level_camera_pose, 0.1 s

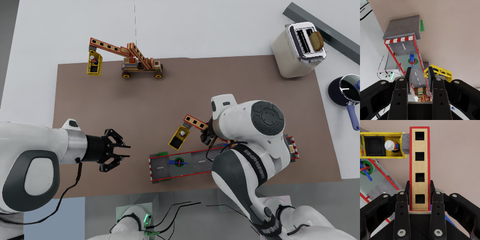R 109 643 117, -19 98 11, 53 1 85, 32. L -187 606 26, 51 86 -3, 5 0 100, 29. Camera 934, 1 97 23, 100 -1 0
R527661279481598511553501585032 L453651257551586497505500600029

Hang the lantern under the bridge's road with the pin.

R524663273480598508538500593000
